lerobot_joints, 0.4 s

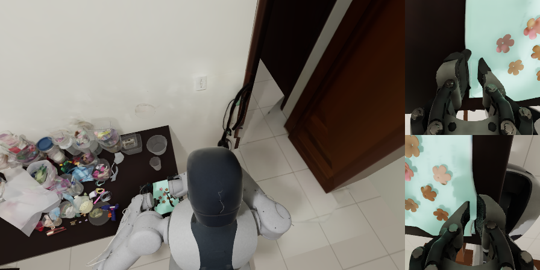R joints 1 -115 -40 -69 90 47 2, 253 183 16, 4 13 -99, 17 -98 -12, 8. L joints 117 -47 -90 -124 43 30 -65, 225 327 16, 20 -4 -98, 18 -98 8, 8. Camera -110 32 1349, 52 -3 -85, -8 -100 -1
{"right_j1.pos": 0.7, "right_j2.pos": -115.1, "right_j3.pos": -40.3, "right_j4.pos": -68.8, "right_j5.pos": 90.3, "right_j6.pos": 47.5, "right_j7.pos": 1.7, "right_grip.pos": 7, "left_j1.pos": 117.0, "left_j2.pos": -47.1, "left_j3.pos": -90.3, "left_j4.pos": -123.5, "left_j5.pos": 43.2, "left_j6.pos": 29.7, "left_j7.pos": -64.9, "left_grip.pos": 7}

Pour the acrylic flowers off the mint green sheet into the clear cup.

{"right_j1.pos": 1.5, "right_j2.pos": -115.1, "right_j3.pos": -39.7, "right_j4.pos": -69.4, "right_j5.pos": 90.7, "right_j6.pos": 48.2, "right_j7.pos": 1.8, "right_grip.pos": 0, "left_j1.pos": 115.5, "left_j2.pos": -46.3, "left_j3.pos": -87.9, "left_j4.pos": -124.7, "left_j5.pos": 46.3, "left_j6.pos": 33.4, "left_j7.pos": -66.7, "left_grip.pos": 0}
